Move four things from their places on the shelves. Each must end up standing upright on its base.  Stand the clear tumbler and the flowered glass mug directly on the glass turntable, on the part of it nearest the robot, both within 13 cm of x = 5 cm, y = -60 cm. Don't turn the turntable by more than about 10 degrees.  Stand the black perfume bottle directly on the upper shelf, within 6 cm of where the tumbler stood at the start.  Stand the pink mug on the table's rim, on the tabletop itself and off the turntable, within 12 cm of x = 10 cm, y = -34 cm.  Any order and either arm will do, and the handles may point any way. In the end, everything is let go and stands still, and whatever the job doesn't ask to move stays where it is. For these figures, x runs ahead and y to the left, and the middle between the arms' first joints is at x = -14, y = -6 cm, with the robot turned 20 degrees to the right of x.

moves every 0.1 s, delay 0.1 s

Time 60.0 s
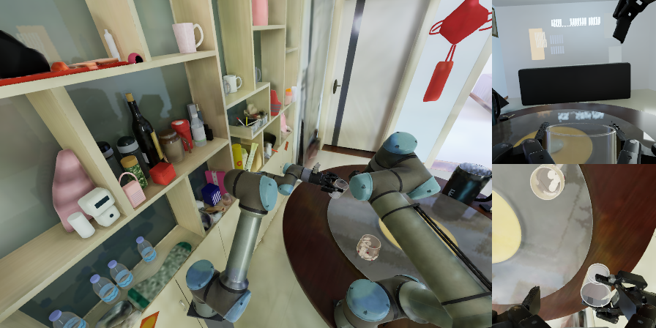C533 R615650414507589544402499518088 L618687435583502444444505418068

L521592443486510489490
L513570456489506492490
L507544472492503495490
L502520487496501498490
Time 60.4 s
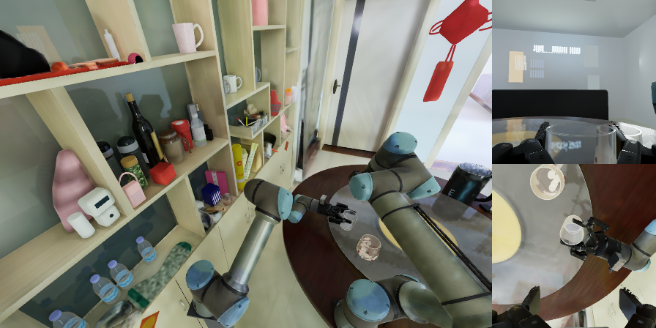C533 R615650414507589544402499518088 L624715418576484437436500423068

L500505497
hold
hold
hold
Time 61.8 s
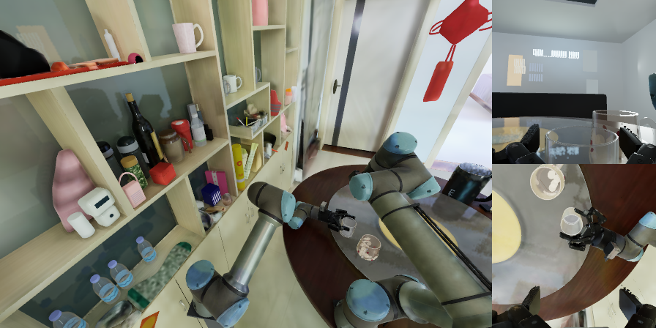C533 R615650414507589544402499518088 L624721417576483437436500423088

L499488500
L499484500
L499483500
L500484500
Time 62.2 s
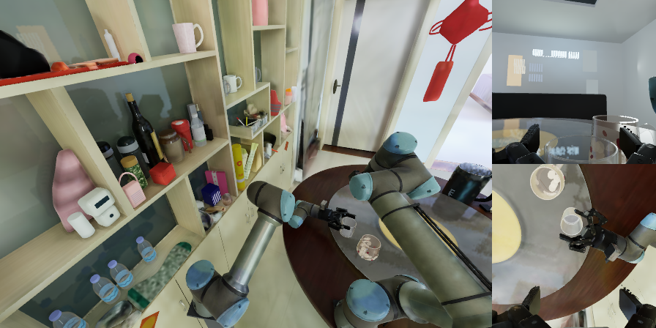C533 R615650414507589544402499518088 L624717417576483437436500423088

L500483500
L500482500
L500484500
L500490500
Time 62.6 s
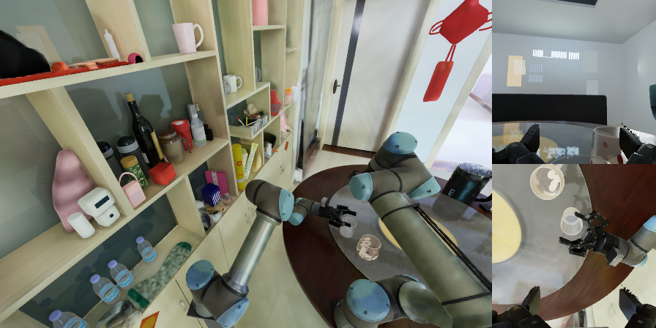C533 R615650414507589544402499518088 L624711417576483437436500423088

L499496500
hold
hold
hold
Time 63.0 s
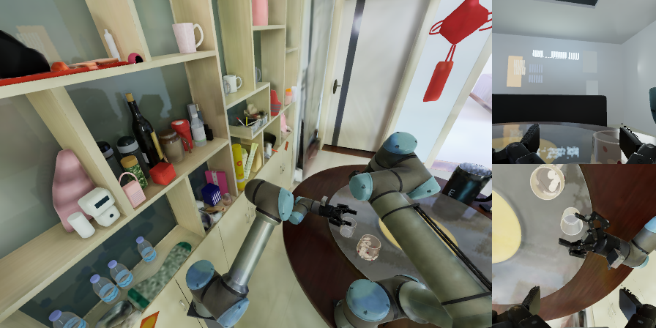C533 R615650414507589544402499518088 L624710417576483437436500423088

hold
L500493503501500501500
L500479512504499503500
L499456527509498505500
L496431542514495508500
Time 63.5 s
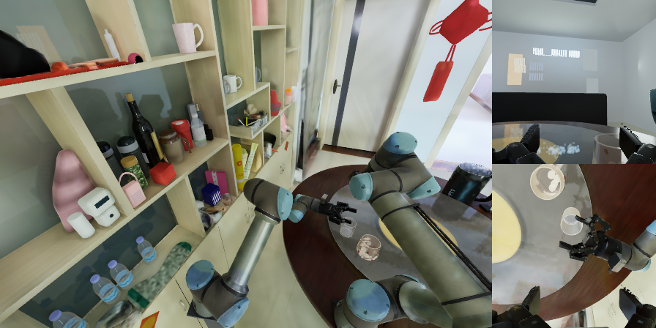C533 R615650414507589544402499518088 L624703421577488437437501423088

L489408554517491511500
L480387561520486513500
L468368566521481514500
L476410543514486509500
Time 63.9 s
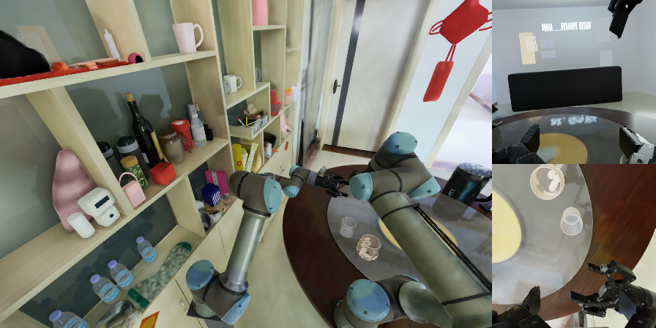C533 R615650414507589544402499518088 L618665442585513450448512415088

L465399542514481509500
L449378543515475509500
L454389537514477508500
L444383526513475506500
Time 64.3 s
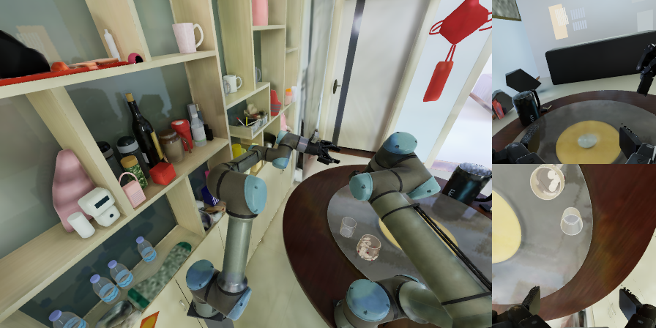C533 R615650414507589544402499518088 L602623458593530479471525407088

L428367518513469503500
L433379514512473502500
L428382499510471499500
L416374484511468496500
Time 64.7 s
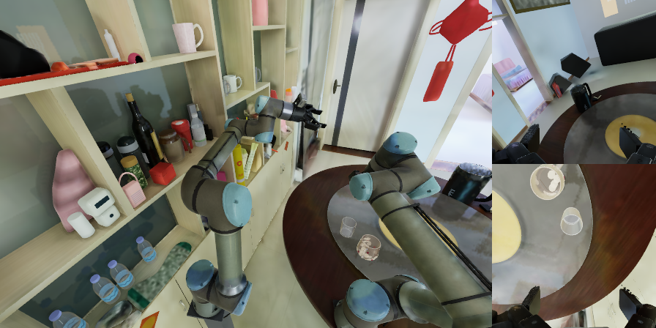C533 R615650414507589544402499518088 L581587463594533512499536407088

L424386483510472495500
L426398469510474493500
L422399457509474491500
L430410460508477492500
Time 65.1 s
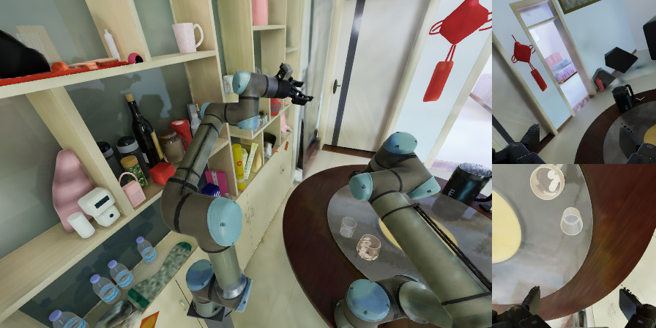C533 R615650414507589544402499518088 L550541452583521551538547420088

L440427456507481491500
L445438454507482490500
L436428443509480489500
L461457462506488493500
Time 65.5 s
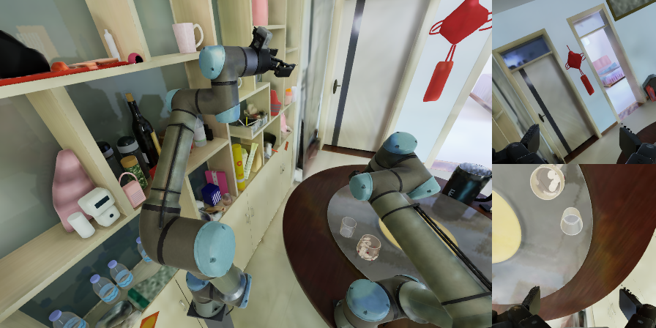C533 R615650414507589544402499518088 L527515435570505571561547437088

L483482484502495497500
L496496496
hold
hold
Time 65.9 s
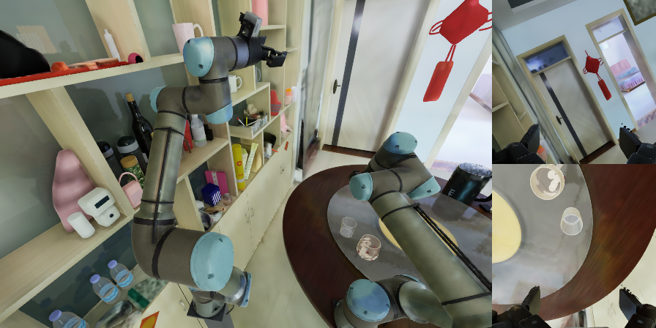C533 R615650414507589544402499518088 L523510431567502574565547440088

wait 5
L497500505500498500500
L488496517500494498500
L474491534499487496500
L458486550499480493500
L444483559499474491500
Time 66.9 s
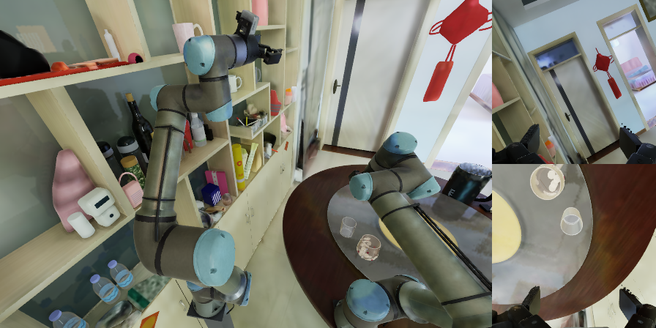C533 R615650414507589544402499518088 L517508438559500581573544447088

L430480563500470488500
L419478561501467486500
L411478556503466485500
L408480548504465484500
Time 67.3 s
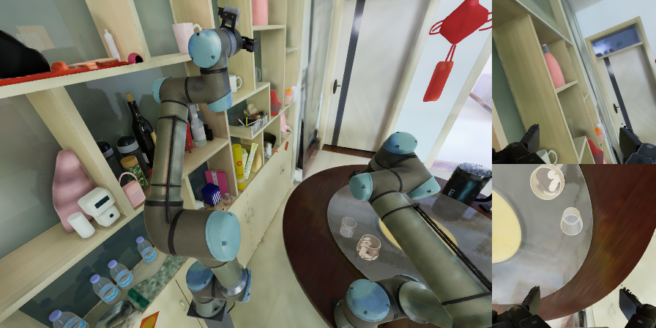C533 R615650414507589544402499518088 L492501460524494597593531479088

L407482537505467484500
L412485526506469485500
L420488516507472486500
L434492510506476488500
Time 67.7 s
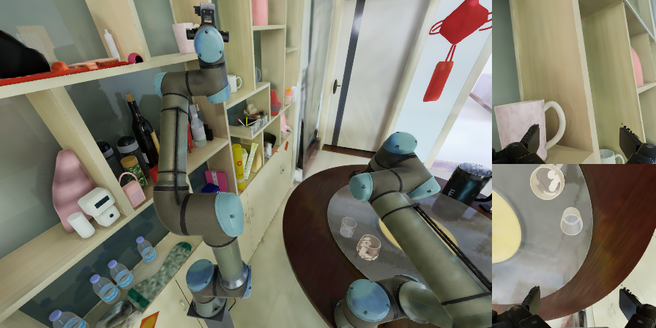C533 R615650414507589544402499518088 L456494473477486596596510525088

L450495505505482491500
L469498502503489495500
L486499501502495498500
L496500501
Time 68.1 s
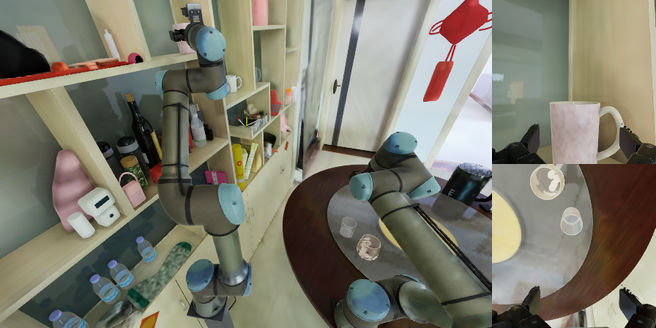C533 R615650414507589544402499518088 L442492474460485590591500541088

hold
L500501502
L500501502
L500501502
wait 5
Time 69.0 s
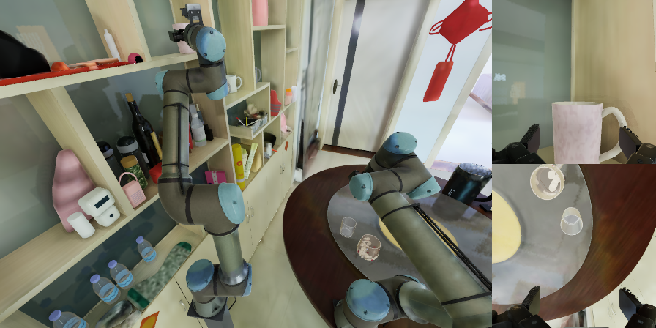C533 R615650414507589544402499518088 L442492475459484590591500541088

L497500506
L495500511
L493500515
L494501513
L494501513
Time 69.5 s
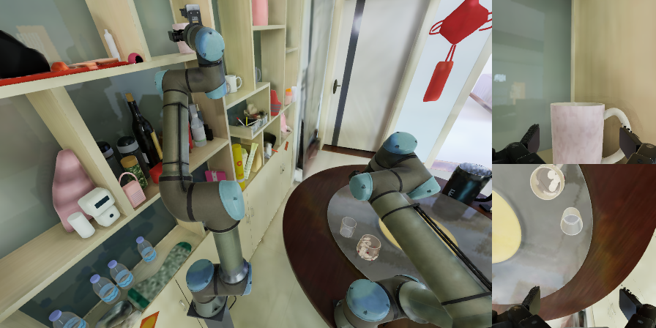C533 R615650414507589544402499518088 L440492479459484590591500541088

L494500514
L493500515
L494500513
L494501512
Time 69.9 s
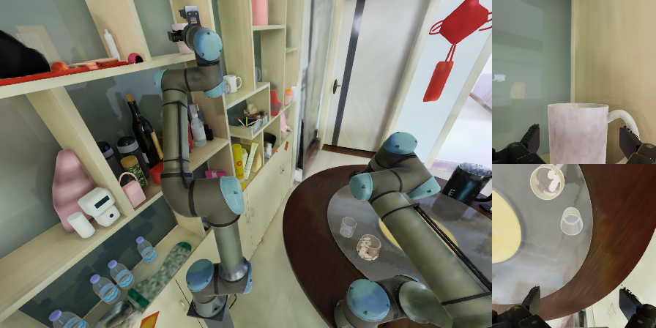C533 R615650414507589544402499518088 L438492484459484590591500541088

L494500513
L494501514
L494500513
L497501508
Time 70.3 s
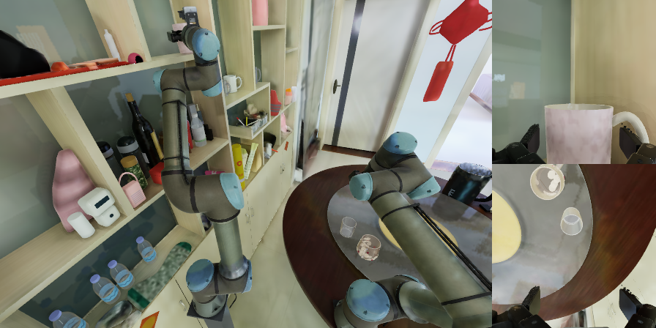C533 R615650414507589544402499518088 L436492488459484590591500541088

L496500507
L497501508
L496500510
L497501509
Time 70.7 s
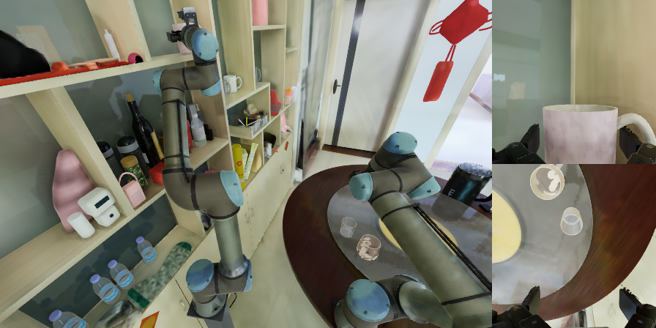C533 R615650414507589544402499518088 L435492491459484590591500541088

L496500508
L496501507
L497500506
L498501504
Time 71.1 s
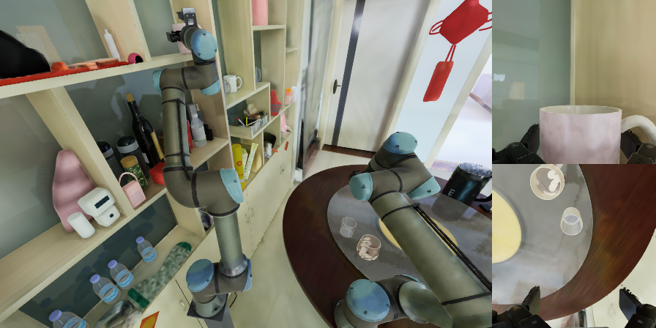C533 R615650414507589544402499518088 L434492494459484590591500541088

L499500502500500500460
L499501501500500500460
L500501501500500500460
L500501501500500500460
